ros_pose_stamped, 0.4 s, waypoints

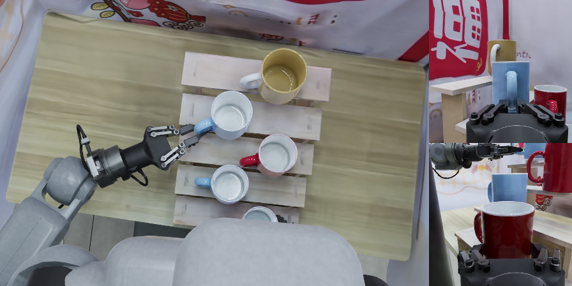R 129 -83 87, 65 72 -23, 74 -67 0, 78. L 305 46 265, 47 -89 0, -89 -47 0, 15. Camera 108 10 1320, 16 1 -99, 8 -100 0
right_pose: {position: {x: 0.1288, y: -0.0827, z: 0.0868}, orientation: {x: -0.718, y: -0.319, z: -0.565, w: 0.253}}
right_gripper: {position: 0.0785}
left_pose: {position: {x: 0.3046, y: 0.0456, z: 0.2649}, orientation: {x: 0.607, y: -0.365, z: 0.603, w: 0.366}}
left_gripper: {position: 0.0154}

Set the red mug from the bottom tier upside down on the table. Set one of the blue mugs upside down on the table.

right_pose: {position: {x: 0.1190, y: -0.1360, z: 0.1379}, orientation: {x: -0.717, y: -0.439, z: -0.525, w: 0.130}}
right_gripper: {position: 0.0374}
left_pose: {position: {x: 0.2835, y: 0.0917, z: 0.2927}, orientation: {x: 0.590, y: -0.429, z: 0.661, w: 0.175}}
left_gripper: {position: 0.0000}
